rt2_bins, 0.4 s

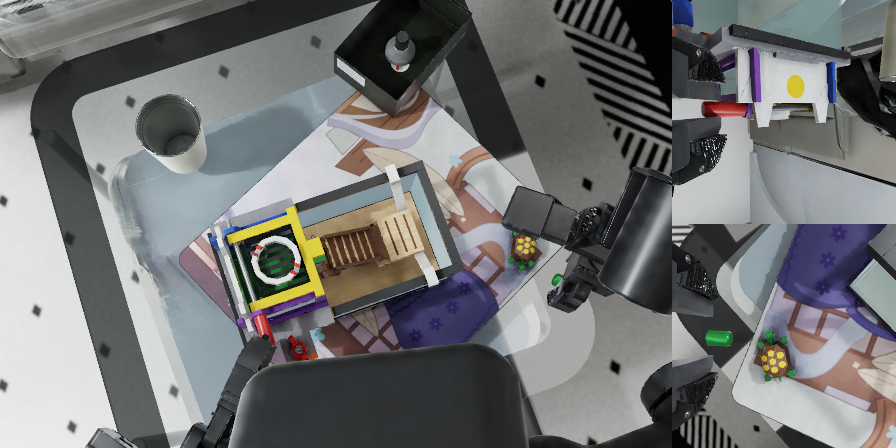R 191 -329 73, 1 2 -100, 73 -68 -1, 36. L 223 75 176, 70 -72 0, 1 1 100, 15. Camera 130 16 1174, 20 -7 -98, -33 -94 0

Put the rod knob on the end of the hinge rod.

0 126 124 120 126 129 123 142 128 128 128 128 128 128 255
